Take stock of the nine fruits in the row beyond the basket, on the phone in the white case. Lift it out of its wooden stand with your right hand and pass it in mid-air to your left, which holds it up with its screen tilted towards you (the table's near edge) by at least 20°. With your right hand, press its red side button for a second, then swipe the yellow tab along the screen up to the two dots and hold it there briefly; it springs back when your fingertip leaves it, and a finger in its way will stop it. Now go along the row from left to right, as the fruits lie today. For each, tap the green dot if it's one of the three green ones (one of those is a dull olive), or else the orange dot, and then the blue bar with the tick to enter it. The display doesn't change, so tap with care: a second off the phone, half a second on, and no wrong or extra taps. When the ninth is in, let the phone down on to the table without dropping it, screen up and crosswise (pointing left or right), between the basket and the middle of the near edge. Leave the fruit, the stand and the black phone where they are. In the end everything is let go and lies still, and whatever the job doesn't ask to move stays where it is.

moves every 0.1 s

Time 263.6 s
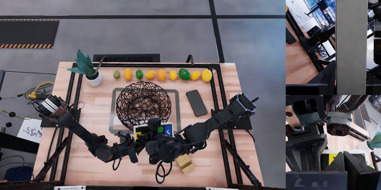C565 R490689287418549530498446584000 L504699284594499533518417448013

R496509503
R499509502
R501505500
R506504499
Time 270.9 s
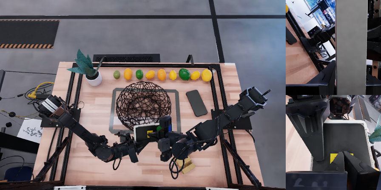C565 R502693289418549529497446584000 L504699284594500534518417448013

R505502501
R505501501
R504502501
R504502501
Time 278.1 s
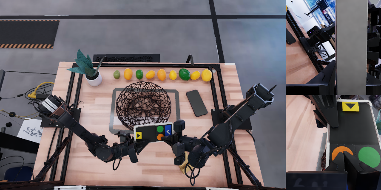C565 R516696286418549529497445584000 L504698284594499533518417448013

R499503503
R499502503
R499503502
R499503502
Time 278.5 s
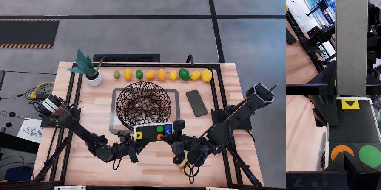C565 R515697287418549529497446584000 L504699284594499534518417448013

R499502501
hold
hold
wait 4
R501495497
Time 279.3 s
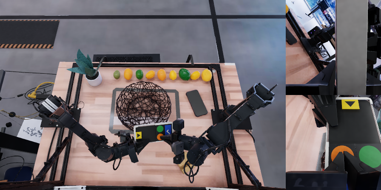C565 R515697287418549529497446584000 L504699284594500534518417448013

R502490494
R501491494
R501495497
hold
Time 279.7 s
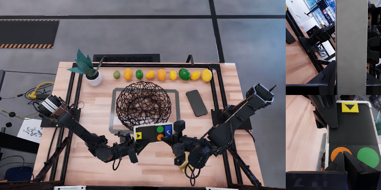C565 R515695285418549529497445584000 L504698284594499533518417448013

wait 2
R506498502
R511499504
R511499503
R510500504499500500500
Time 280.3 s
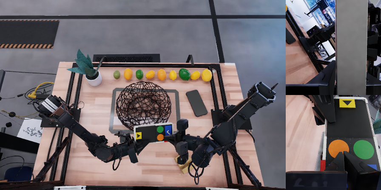C565 R519695287418549529497445584000 L504698284594499533518417448013

R512501505
R511501504
R505502503
R500503502
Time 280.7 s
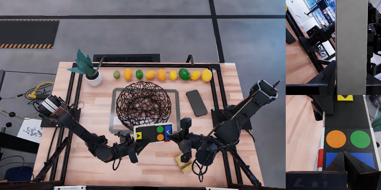C565 R522695288418549529497446584000 L504698284594499533518417448013

R499505504
R499507504
R499504503
R499502501
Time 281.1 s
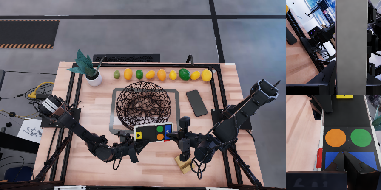C565 R522697289418549529498446584000 L504699284594500534519417447013

hold
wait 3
R501496497
R503490493
R499488496
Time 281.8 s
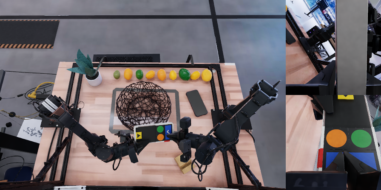C565 R522696288418550529497446584000 L504698284594499533518417448013

R494490502
R491492505
R491492504
R491493504
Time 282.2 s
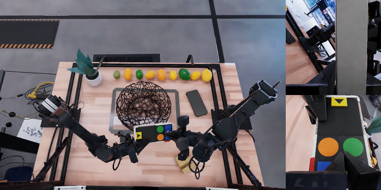C565 R519692290418549529497446584000 L504698284594499533518417448013

R491493505
R491494505
R491493506
R494497505
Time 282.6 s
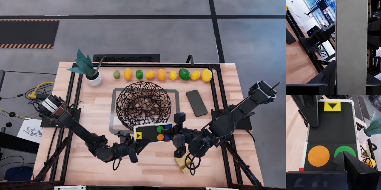C565 R516691292418550529497446584000 L504698284594499533518417448013

R497501502
R498505503
R499507504
R499504503
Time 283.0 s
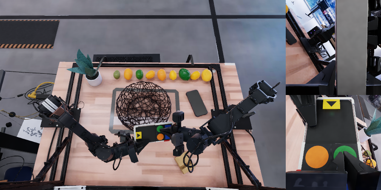C565 R515693294418549529497447584000 L504699284594499534518417448013

hold
hold
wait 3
R501495496
R503489493
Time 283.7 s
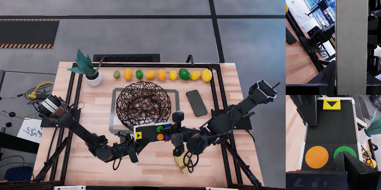C565 R515692293418550529497446584000 L504698284594499533518417448013

R505491495
R508497497
R509501498
R509501499
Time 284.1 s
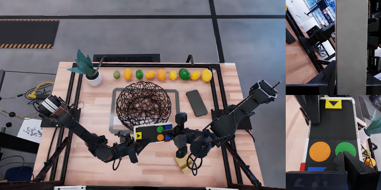C565 R518691292418550529497446584000 L504698284594499533517417448013

R509501499
R509501500
R505500499
R504500500
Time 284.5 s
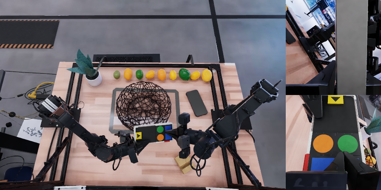C565 R520692292418550529497446584000 L504698284594499533518417448013

R505500500
R505501500
R503501501
R501502502
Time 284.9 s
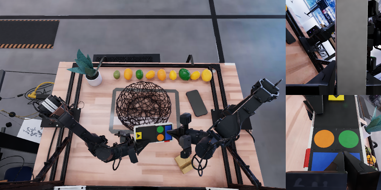C565 R522693292418550529497446584000 L504698284594499533518417448013

R499503502
R499502502
R499502502
R499503502
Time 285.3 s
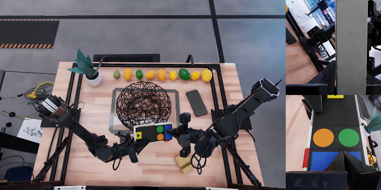C565 R522694293418549529498446584000 L504699284594499534518417448013

R499501502
hold
hold
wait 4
R502495497
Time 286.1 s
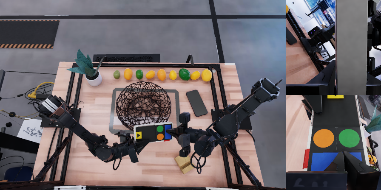C565 R522694293418549529497446584000 L504699284594499534518417448013

R503489493
R501491495
R500496498
hold
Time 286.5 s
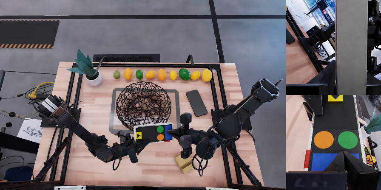C565 R522692292418549529497446584000 L504698284594499533517416448013

hold
hold
R496500495
R492502491
R490503489
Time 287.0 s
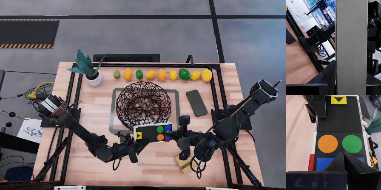C565 R520693290418549529497446584000 L504698284594499533518417448013

R493501493
R493502493
R491503492
R490505491
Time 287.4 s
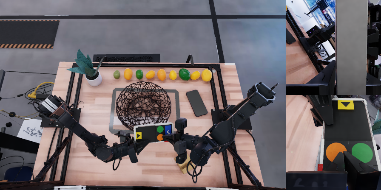C565 R517694287418549529497446584000 L504698284594499533518417448013

R493503493
R497502499
R499503502
R498506503
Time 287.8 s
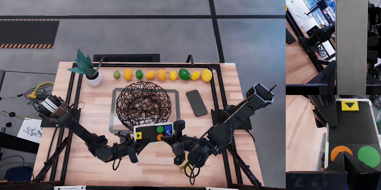C565 R515696286418549529497446584000 L504698284594499533518417448013

R498507505
R499505503
R500502501
hold
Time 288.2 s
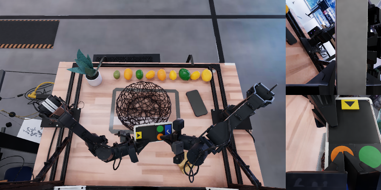C565 R515697287418549529498446584000 L504699284594500534519417448013

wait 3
R501495497
R502490494
R505492496
R508496500
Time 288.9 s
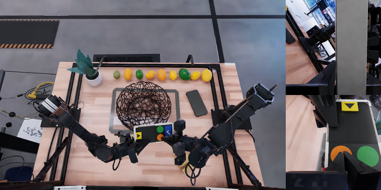C565 R516695286418550529497446584000 L504698284594499533517417448013

R509499502
R509498502
R508499502
R508500503
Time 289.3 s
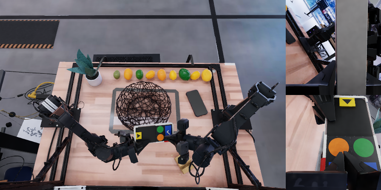C565 R520695287418549529497446584000 L504698284594499533518417448013

R508501504
R509500504
R505502503
R501503503
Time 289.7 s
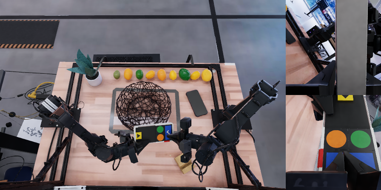C565 R522696288418549529497446584000 L504698284594499533518417448013

R499505504
R499507504
R499504503
hold
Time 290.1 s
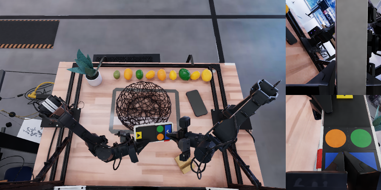C565 R522697290418549529498446584000 L504699284594500534519417447013

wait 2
L500498499
hold
R501495496
R503490493
R499492493
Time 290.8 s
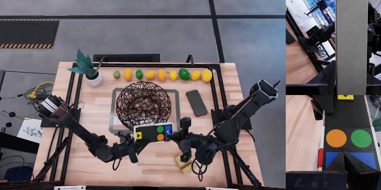C565 R522695288418549529497446584000 L504698284594499533517416448013

R494496495
R491498497
R492498496
R492499496
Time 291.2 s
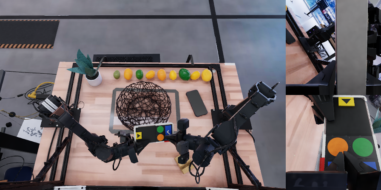C565 R519695287418549529497446584000 L504698284594499533517416448013

R491499497
R491500497
R492500498
R495500498
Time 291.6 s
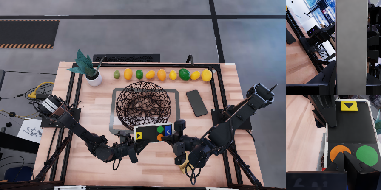C565 R516695286418549529497446584000 L504698284594499533518417448013

R497501500
R499502502
R499504502
R499504503
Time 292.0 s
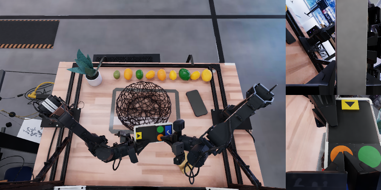C565 R515696286418549529497446584000 L504698284594499533518417448013

R499503502
R499503503
R499502502
hold
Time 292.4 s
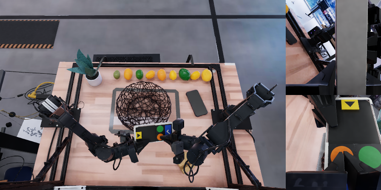C565 R515697287418549529497447585000 L504699284594500534519417447013

hold
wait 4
R501495497
R503489493
R502492495
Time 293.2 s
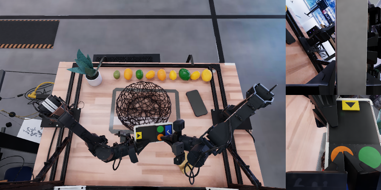C565 R515696286418550529497446584000 L504698284594499533517416448013

R501496497
L500503500
hold
hold
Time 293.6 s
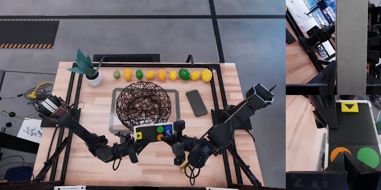C565 R515695285418549529497446584000 L504698284594499533518417448013

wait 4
R506500502
R511499504
R511500504
R510500505
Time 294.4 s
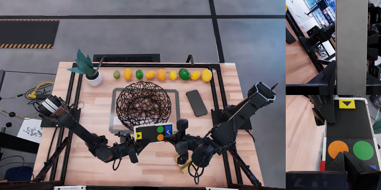C565 R519695287418549529497446584000 L504699284594499533518417448013

R512502505
R511501505
R505502503
R501504503
